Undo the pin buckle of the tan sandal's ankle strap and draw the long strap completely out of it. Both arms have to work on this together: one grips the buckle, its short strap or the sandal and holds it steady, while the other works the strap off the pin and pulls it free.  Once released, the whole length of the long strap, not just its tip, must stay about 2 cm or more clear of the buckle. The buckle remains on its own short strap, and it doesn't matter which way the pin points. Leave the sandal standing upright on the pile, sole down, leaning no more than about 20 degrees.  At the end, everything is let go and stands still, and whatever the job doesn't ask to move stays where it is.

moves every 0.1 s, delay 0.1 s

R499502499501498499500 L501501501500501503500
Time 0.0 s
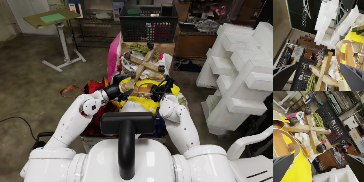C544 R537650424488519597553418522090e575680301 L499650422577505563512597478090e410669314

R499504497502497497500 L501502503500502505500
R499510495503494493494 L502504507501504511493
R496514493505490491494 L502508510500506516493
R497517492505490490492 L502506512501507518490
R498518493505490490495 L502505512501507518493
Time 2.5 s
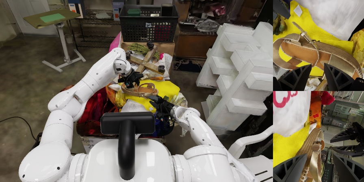C544 R524677418426514565472405489046e600665301 L504670436531591529405531505033e434628358

R498504503502496496500 L497502504501502508500
R500502502501498498500 L499501502500501504500
hold
hold
hold
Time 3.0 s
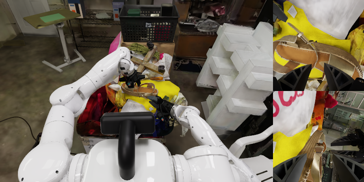C544 R523678419423516562469406486046e600664303 L504671437524593528403523507033e436622360

hold
hold
hold
hold
hold
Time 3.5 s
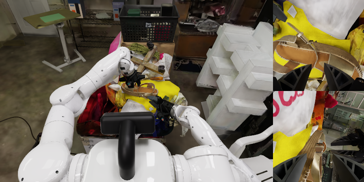C544 R523678419423516562469406486046e600664303 L504671437524593528403523507033e436622360

hold
hold
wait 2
R497500501500500500495 L501503500
R495500503500500500495 L502506499
R490501507500500500493 L504511499500500500493
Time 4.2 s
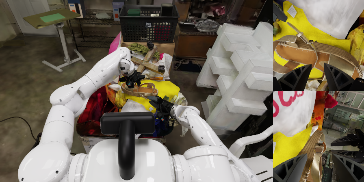C544 R523678419423516562469406486043e599664304 L504671437524593528403523507033e436622360

R487502510500500499495 L505515500500500500493e500498500
R491501507 L504511499e499494501
R493501507500500500495 L499507502
R492503507500500500495 L500506503
R490502507 L501508503
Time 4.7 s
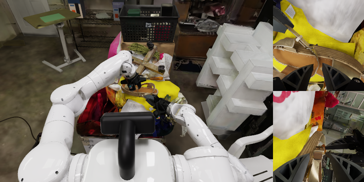C544 R518679423423516562469406486035e596666307 L506676437524593529403523507026e437621360

R493502506 L502508501
R495501504 L501506500
R496501504 L501506500500500500494
R495501505 L501507501500500500494
R494501505 L502508501e502496501
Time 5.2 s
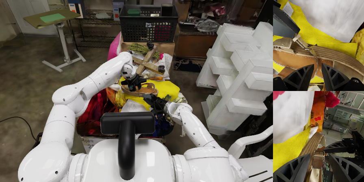C544 R515679425423516562469406485033e593667310 L506679438524593529403523507023e438622360

R495502504 L501506501e501495501
R498501503500500500484 L499502502500500501479
R500500501500500500484 L500500501500500500479
R500499500500500500491 L501500500500500499492
hold
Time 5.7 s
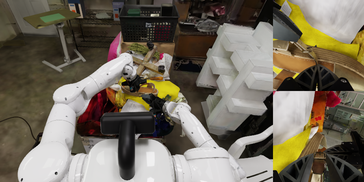C544 R514680426423516562469406486022e592668311 L507680439524593528403523507003e439621360

hold
hold
R499499500501500500506
hold
hold
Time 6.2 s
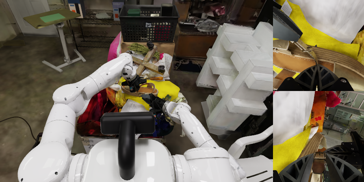C544 R514680426423516562469406485022e592668311 L507680439524593528403523507002e438621360

hold
hold
R504499497
R508498494
R512497490
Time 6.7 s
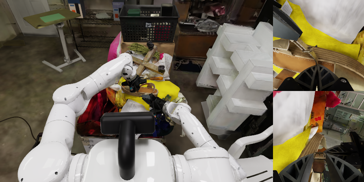C544 R514680425423515562469406485022e593667310 L507680439525593528403523507002e438621360

R514497488
R510498492
R508498494
R508498493
R510498493
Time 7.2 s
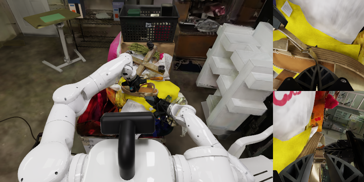C544 R519679421423515562469406485022e597666306 L507680439525593528403524507002e438621360

R507499496
R506499498
R507498499
R507498500
R505498503
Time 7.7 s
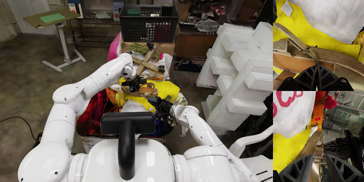C544 R522678419423515562469406485022e599664304 L507680439525593528403523507002e438621360

R504498506
R504498506
R502499503
hold
hold
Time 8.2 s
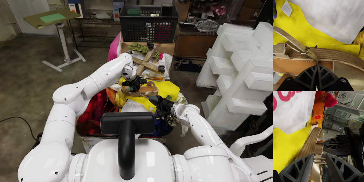C544 R524677421423515562469406485022e599664305 L507681439524593528403523507002e438621360

hold
R500501503
R500501505
R495501508
R492502509
R493502507
R495502505
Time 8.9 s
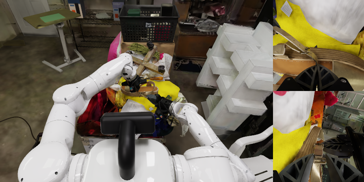C544 R521678424423515562470406485022e597665308 L507681439524593528403523507002e438621360

R495502505
R494502505
R495501504
R495501504
R495502504
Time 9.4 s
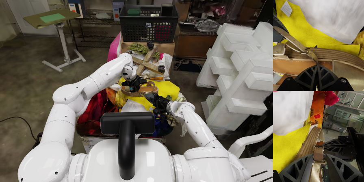C544 R518678426423515562469406485022e595666310 L507681439524593528403523507002e438621360

R496502503
R498501501499501500514
R500501501499501499510
R500500500500500500505
hold
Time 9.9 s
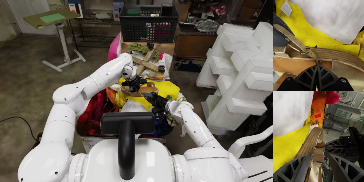C544 R517678427423516562469406486032e594667311 L507681439524593528403523507002e438621360

hold
hold
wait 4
R496501502
R491502505
R493501504
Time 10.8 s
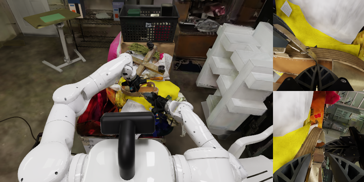C544 R517678427423515562469406486032e593667311 L507681439524593528403523507002e438621360

R495502504
R495503505
R493502504
R495501503
R495502504
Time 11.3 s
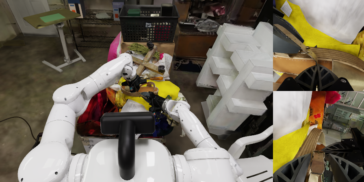C544 R513679429423515562470406485032e590668314 L507681439524593528403523507002e438621360

R495502504
R495502504
R497501502500500499486
R499501501500500499486
R500500500500500500491
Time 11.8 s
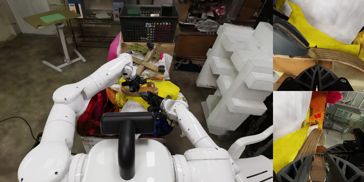C544 R511680431423516562469406486026e589668315 L507681439524593528403523507002e438621360

R500499500500500500494
R500499500500500500494
R500500500500500500494
R500499500500500500504
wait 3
L503499500498495498499
L507499501495489496499
L508499500494488495499
L508499499494488495499
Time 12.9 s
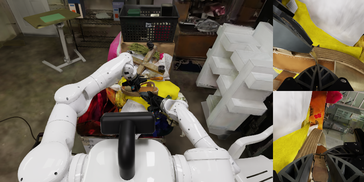C544 R511680431423516562469406486024e589668316 L508680439525593527404527496002e440621360

L505500497494488495499
L505500496494488495499
L506501493496493497499
L506501491
L506502489
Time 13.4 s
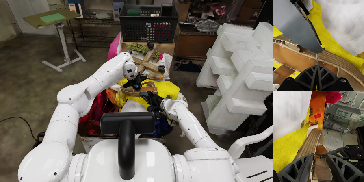C544 R511679431423516562469406485024e589668316 L509680438526594524408531476002e442622361

L504502490
L504502493
L503501495e496495500
L502501496e496494500
L501500497501504500499
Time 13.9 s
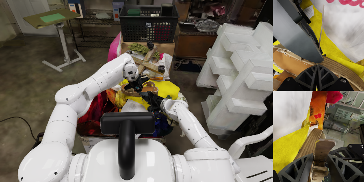C544 R511680431423516562469406486024e589668316 L511681435526593524408532476002e440622360

L502500498502507500499
L502499499504511503499
L502498500506515505499
L502498500507516504499
L502498500507515504499
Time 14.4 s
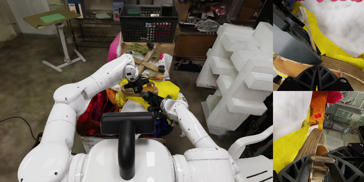C544 R511680431423516562469406486024e589668316 L511680434527593525404529496002e439620360

L501499500506515504499
L503498500506515504499
L501499501504508502499
L501499500
hold
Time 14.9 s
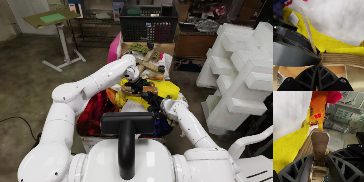C544 R511680431423516562469406486024e589668316 L512680435527592528404523519002e438619360

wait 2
L501499503500499500499
L501498507
L501496510499498500499
L500494512499497500499
L499492515501498499499
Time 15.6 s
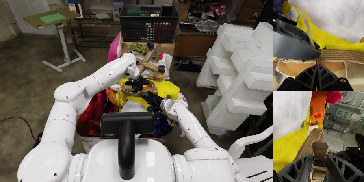C544 R511680431423516562469406486024e589668316 L512679437527592528404522517002e440619361

L498491517504499498499
L497491518505500498499
L496491518504500498499e501490501
L495491519504499498499e502489501
L495490520505499499499
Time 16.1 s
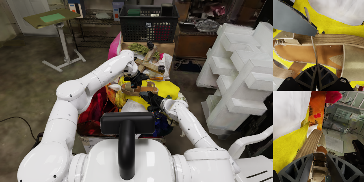C544 R511679431423516562469406485024e589668316 L511675446529590533405525517002e443616361

L496491518505500499499
L497493515504500498499
L497495511
L498495506503506503499
L499493504505512506499
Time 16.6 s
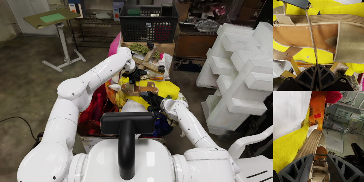C544 R511679431423516562469406485024e589668316 L509672453531587539405526519002e444614361

L499493503506514507499e503484500
L498494503506515507499e502482499
L495495502506515508499
L495495501505514507499
L496496500505514507499
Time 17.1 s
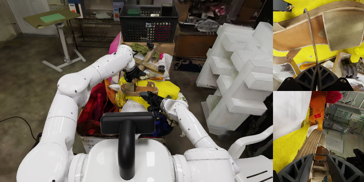C544 R511679431423516562469406485024e589668316 L509669454532586540412510547002e445608361

L496497499506514507499
L496498498506515507499e500480497
L496499497505515508499e501478497
L493498500504508507499
L498499500
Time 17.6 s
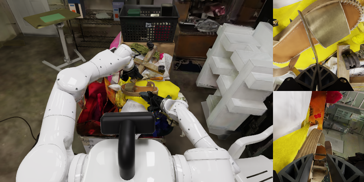C544 R511679431423516562469406486024e589668316 L507668453532586539426496567002e445601360

hold
hold
hold
R500500500500500500514 L500500500500500500524
R500500500500500500514 L500500500500500500524
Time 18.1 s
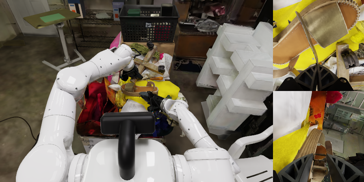C544 R511679431423516562469406486026e589668316 L507668453530586540427494568005e445600360

R500500500500500500509 L500500500500500500516
hold
hold
hold
hold
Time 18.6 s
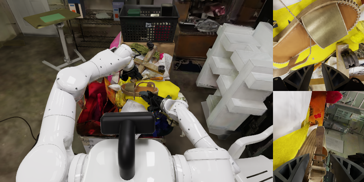C544 R511679431423516562469406486037e589668316 L507668453530586540427494568024e445600360

R510498491 L498492496500500500506
R519495484 L496486493500500500506
R516496488 L496487496
R512494489 L496489496500500499506
R512493488 L496489494499500499506e497483495
R513494490 L496487495e499480495
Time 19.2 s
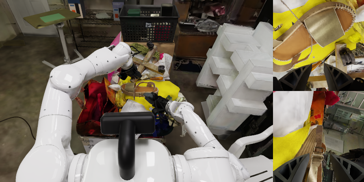C544 R518678425423516562469406486037e595666310 L505663451532586539427495568033e441597359

R509495492 L494489498
R506497495 L498494498
R508493493 L496491496500500501505
R512490489 L494485493500500501505
R509493493 L496488496e497484494
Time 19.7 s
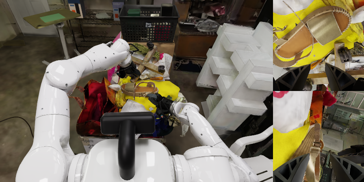C544 R523675421423516562469406486037e599664306 L503658448531587539427495568038e439591357

R502498497 L499495499e501490496
L498500500
hold
hold
hold
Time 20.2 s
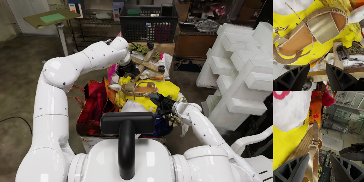C544 R525674420423516562469406486037e601663304 L503656448531586540427495568039e439587356

hold
hold
hold
hold
hold
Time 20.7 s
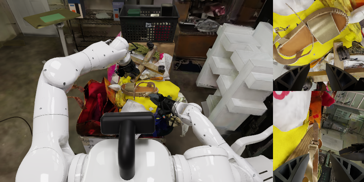C544 R525674420423516562469406486037e601663304 L503656448531587539427495568039e439587356

hold
hold
hold
hold
hold
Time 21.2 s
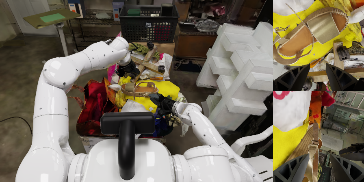C544 R525674420423516562469406486037e601663304 L503656448531587539427495568039e439587356

done
